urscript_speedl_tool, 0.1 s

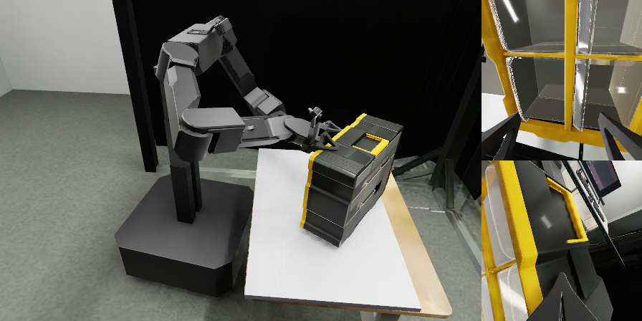R 296 573 912, 92 37 -8, 25 -76 -60, 0. L 378 676 1120, 75 -22 -63, 17 98 -13, 84. Base. Camera 888, 0 56 83, 100 0 0

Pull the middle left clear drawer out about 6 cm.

speedl(in_tool([-0.016, -0.035, 0.009, 0.00, 0.00, 0.00]), a=5) # right
rq_move(255) # right
speedl(in_tool([0.000, 0.000, 0.000, 0.00, 0.00, 0.00]), a=5) # left
rq_move(38) # left
set_base([0.000, 0.000, -0.01])
